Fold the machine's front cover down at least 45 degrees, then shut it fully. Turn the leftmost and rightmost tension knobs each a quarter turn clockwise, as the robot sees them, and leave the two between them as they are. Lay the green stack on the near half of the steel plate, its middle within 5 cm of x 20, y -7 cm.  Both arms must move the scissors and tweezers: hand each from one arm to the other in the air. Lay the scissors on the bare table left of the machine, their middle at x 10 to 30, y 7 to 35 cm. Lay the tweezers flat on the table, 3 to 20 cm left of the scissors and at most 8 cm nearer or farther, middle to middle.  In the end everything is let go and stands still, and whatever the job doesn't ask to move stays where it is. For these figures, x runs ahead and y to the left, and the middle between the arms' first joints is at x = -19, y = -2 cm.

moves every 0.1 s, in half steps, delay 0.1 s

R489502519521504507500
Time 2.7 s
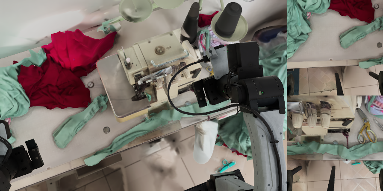C570 R551692326479588542593504537098 L421689270490588547593492536098

R479502539540508513500
R457526534570510524500
R440532528595512533500
R428544514609512541500
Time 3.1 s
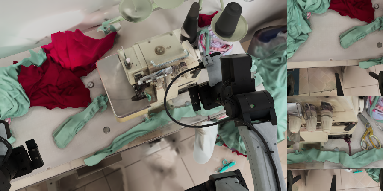C570 R548702326477581553593503536098 L421689270490588547593492536098

R423532521616512549500
R426510540616512555500
R428492549612510558500
R439494560599508554500
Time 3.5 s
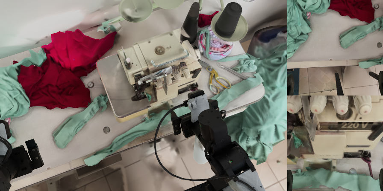C570 R536724322465550579592502540098 L421689270490588547593492536098

R446508559587506547500
R457522553562504534500
R465536546543502521500
R474520534532500516500
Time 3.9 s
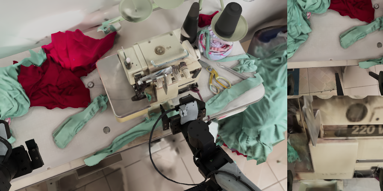C570 R529736330463531588592502539098 L421689270490588547593492536098

R482492527529500515500
R485442524534500517500
R486418522533500519500
R492436514525500513500
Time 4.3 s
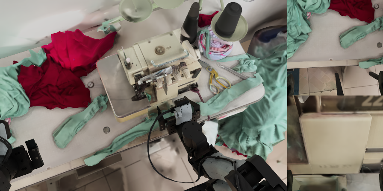C570 R528745332462529588592502539098 L421689270490588547593492536098

R494456508518500508500
R495464507515500506500
R497468507513500506500
R498476505509502504500
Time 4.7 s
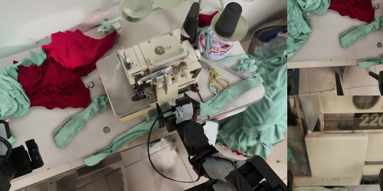C570 R527741333461522590592502539098 L421689270490588547593492536098

R498484504505502502500
R499490502
R497494501
R497496501
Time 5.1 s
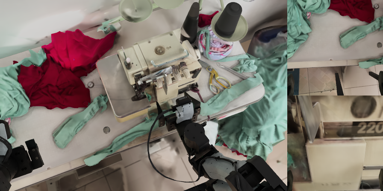C570 R527739334462519591592502538098 L421689270490588547593492536098

hold
hold
R495492507504498502500
R492484514507498503500
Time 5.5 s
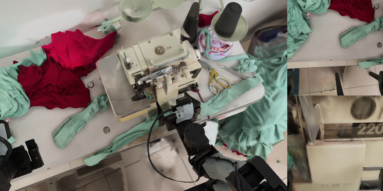C570 R527739334462518591592502538098 L421689270490588547593492536098

R486486527511498505500
R483492538511498505500
R483500543507498503500
R485498544507498503500
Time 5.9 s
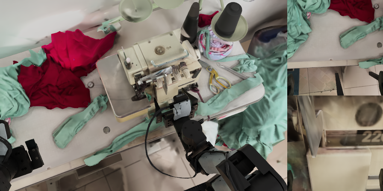C570 R524739337462516591592502539098 L421689270490588547593492536098

R489496535505498504500
R494506524
R499510513
R500512509
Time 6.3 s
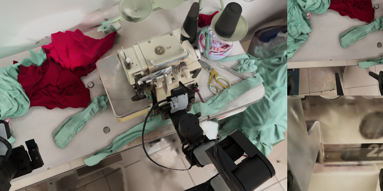C570 R522738343462512592592502538098 L421689270490588547593492536098

R500510504
R500508504
R503510503496500498495
R503512503496500498495
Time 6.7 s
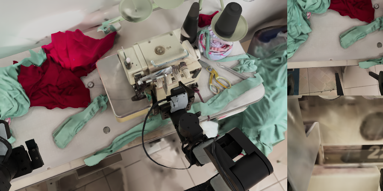C570 R522738343461511591592502539097 L421689270490588547593492536098

R504512502496500498490
R502510501496500498490
R500506500498498499490
R498504499498498499490
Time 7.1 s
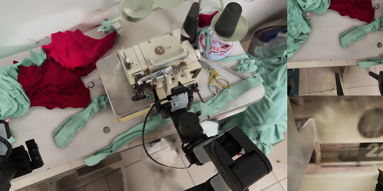C570 R523739344462512592592502538084 L421689270490588547593492536098

R497504497498498499490
R495502496498498499490
R495502496498498499495
R496502498498498499495
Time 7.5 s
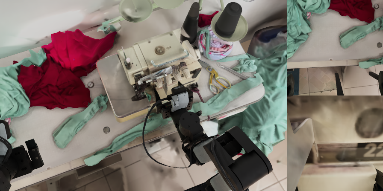C570 R523739344462512592593502538081 L421689270490588547593492536098

R501512492493498497495
R506520487488500493505
R509524474482500490500
R518528460477500488500
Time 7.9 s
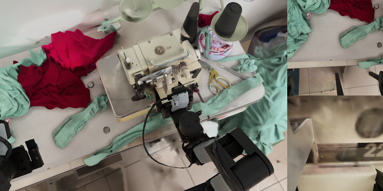C570 R523739344462514591592502538081 L421689270490588547593492536098

R523532447473502486500
R527534440473502486500
R529538439473502486500
R528540440474502489500
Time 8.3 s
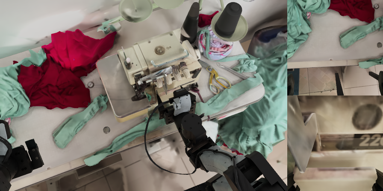C570 R526738338462522590592502538081 L421689270490588547593492536098

R528544442474502489500
R527546444474502489500
R522546449476502490500
R521546452480502491500
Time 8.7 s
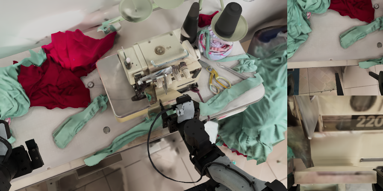C570 R528740331463531588592502538081 L421689270490588547593492536098

R518542460484502493500
R515538465485502494500
R511532474489502495500
R507526479491502496500
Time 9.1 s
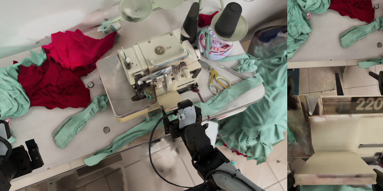C570 R530742326464536586592502538081 L421689270490588547593492536098

R507522484495502498500
R505520485495502498500
R505520485495500498500
R505520485495500498500
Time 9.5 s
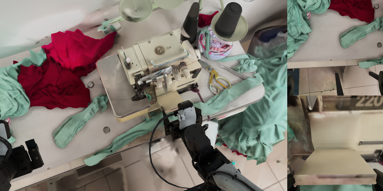C570 R530743326464537586592502538081 L421689270490588547593492536098

R504520486495500498514
R504518486495500498514
R505516489496502498510
R505510493
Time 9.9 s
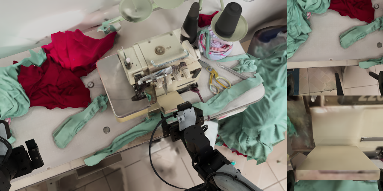C570 R530744324463539584592502539094 L421689270490588547593492536098

R504504500
R505498502
R507508499493504497500
R508522492484502493500
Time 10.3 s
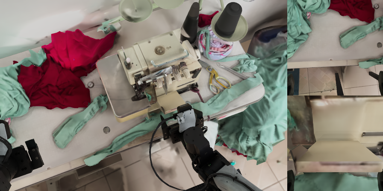C570 R531746323464541584592502539095 L421689270490588547593492536098

R505520493485500494500
R501506498491500496500
R496492505
R492484508
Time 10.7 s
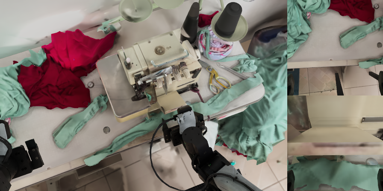C570 R532750321466548581593501538095 L421689270490588547593492536098

R493482510
R493482510
R492484508
R494492504
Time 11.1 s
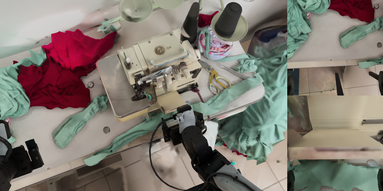C570 R532749321466548581592502538095 L421689270490588547593492536098

hold
hold
hold
hold
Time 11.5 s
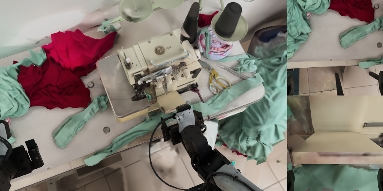C570 R531749322465548581592502539095 L421689270490588547593492536098

hold
R500498500500500500495
R500498500500500500495
R500498500500500500490
R500500500500500500490
R500500500500500500490
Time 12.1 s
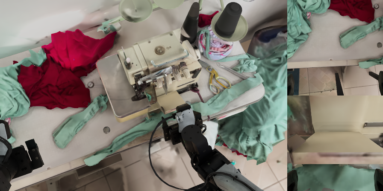C570 R531748322465548581592502539085 L421689270490588547593492536098

R500500500500500500490
R502500501500500500490
R500500500500500500490
R502500501500500500490
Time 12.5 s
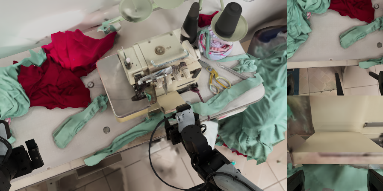C570 R531748322465548581592502539072 L421689270490588547593492536098

R502500501500502500490
R502500501500502500490
R502500501500502500494
hold
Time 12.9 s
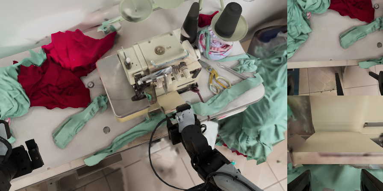C570 R531749322465548580592502539057 L421689270490588547593492536098

hold
hold
hold
R497488507505500502500
R493476512509500504500
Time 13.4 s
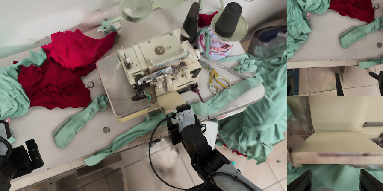C570 R531749322465548581592502539055 L421689270490588547593492536098

R485450530523498512500
R478428545534498517500
R472418558545498522500
R467408564554496526500
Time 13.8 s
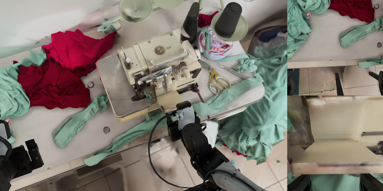C570 R530746325465542583593503538055 L421689270490588547593492536098

R467414566557496525500
R467424564557496525500
R473444552546496520500
R480458541538496517500
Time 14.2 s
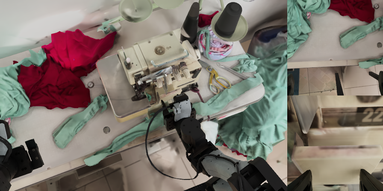C570 R526744335463528589592503538055 L421689270490588547593492536098

R485458530531496514500
R487464525526498509500
R491468516519498506500
R495478511514498504500
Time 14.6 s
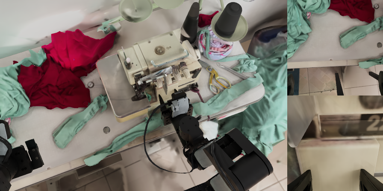C570 R524744339462519590592503538055 L421689270490588547593492536098

R493478510512498503500
R493478510512498503500
R493478510512498503500
R493478510510498502500
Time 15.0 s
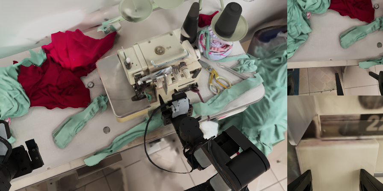C570 R524744340462518591592503538055 L421689270490588547593492536098

R499486502505498498500
R505494493501498494500
R517492466502498477500
R529492439501496459500
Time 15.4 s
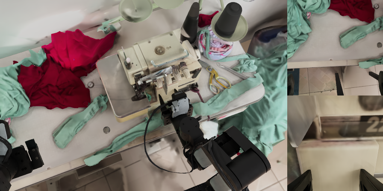C570 R524743339462517591592502538055 L421689270490588547593492536098

R528490436510488417495 L502506521504516502500
R516500448517482376495 L504514541505530504500
R505512465519480351491 L510542581507558503495
R500512474522482341493 L516570612507580503495
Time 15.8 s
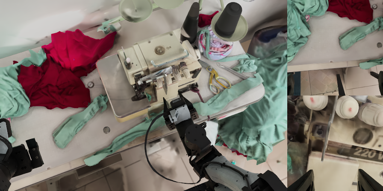C570 R527730333463515592586469540049 L421690272492587548595493530097

R501500478523482342492 L525596631510594502491
R503490479527484344495 L534604637517600501494
R502484481530484343492 L542608628523598502491
R502478481532484343495 L547608621530594502493
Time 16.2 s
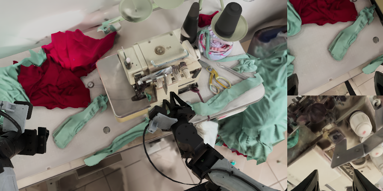C570 R523721331468524592541416537038 L420707290514588546599490489087

R501474483533484346492 L553616608532586501489
R499466482535484350495 L555622598535580500493
R493462486534484362493 L557626580531568498494
R488462488533484370495 L558628567530558496500
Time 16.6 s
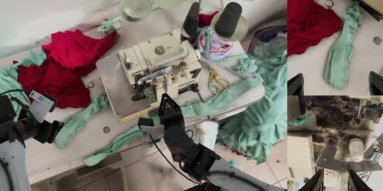C570 R517712327476527593473406520029 L425730306533584543587491451076

R483470508522488409500 L554612546522542494500
R483480523513492445500 L547598532518530495500
R489492526507498470500 L537566516511518494500
R493496521502500486500 L530544507507512494500
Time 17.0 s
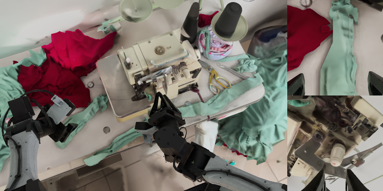C570 R512707328481525595436423508025 L431750311543581540575493435074

R495496511502498495500 L523522503505508493500
R495494507 L519510502503506493500
R497498503 L518508499501506492500
R495498502 L519508497500506491500
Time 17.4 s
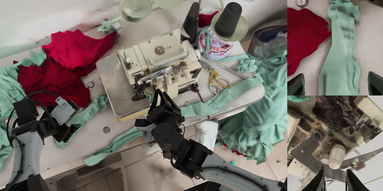C570 R511706329483525595433426508025 L432753313543580542574495433074

R495500502 L518508495497506492500
R495500502 L518508495497506492500
L516506494499504493500
L513504495498504495500
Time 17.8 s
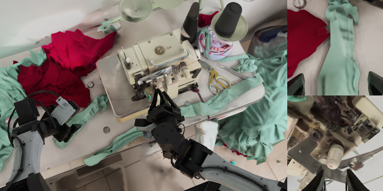C570 R511706330482525595433426507025 L433754313545579541573494432074

L509502495
L504502495
R503504499
R503504499
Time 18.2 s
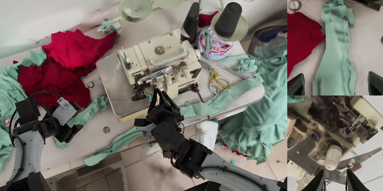C570 R510706330481524595433426506025 L434754313547579540572492431074

R503504499
R503504499
R503504499
R503504499
R503504499
R503504499
R503504499
hold
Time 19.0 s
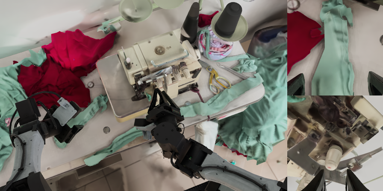C570 R511706330481525595433426506025 L434755312547579540572492431074

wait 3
R498498504 L499502506502498501500
R497498507 L500508511
R495498517499498502500 L505520518504498502500
R491500525500498504500 L512530523
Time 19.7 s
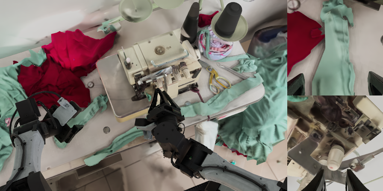C570 R511706330482525595433426507025 L434755313547579540572492431074

R490500528 L516538522
R487496525502498505500 L517542521
R485492520502498505500 L510538513
R488494517 L502532510
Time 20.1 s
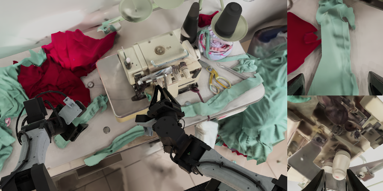C570 R511708333482526595433426508025 L437760315548578539571492430074

R492494514502500501500 L495522507501496503500
R494494513502500496500 L493518506
R495494511 L494514504
R496494509 L495510502
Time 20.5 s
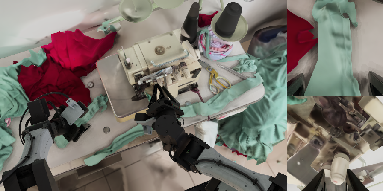C570 R511709335481526595434425507025 L438765315548578539571491430074

R496494509 L496508500
R495494507 L496508500
R496496505 L496508500
R498496504 L496508498
